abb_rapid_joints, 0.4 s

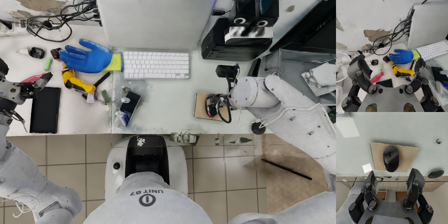R joints 30 -28 -31 -111 18 46 70, 363 -286 84, 0 0 -100, -2 -100 0, 92. L joints 85 -84 -122 -127 50 -33 -63, 455 339 212, 92 -27 -28, -28 -96 0, 120. Camera 298 2 733, 4 -12 -99, -1 -99 12
T_ROB_R: MoveAbsJ [29.6,-27.6,-31.2,-111.0,18.2,45.9,70.3], vmax, fine, tool0;
T_ROB_R: g_MoveTo 92.1;
T_ROB_L: MoveAbsJ [84.7,-83.9,-121.9,-127.1,50.5,-32.6,-62.7], vmax, fine, tool0;
T_ROB_L: g_MoveTo 120.2;

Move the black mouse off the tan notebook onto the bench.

T_ROB_R: MoveAbsJ [28.7,-27.7,-31.7,-111.4,18.5,46.2,68.5], vmax, fine, tool0;
T_ROB_R: g_MoveTo 91.8;
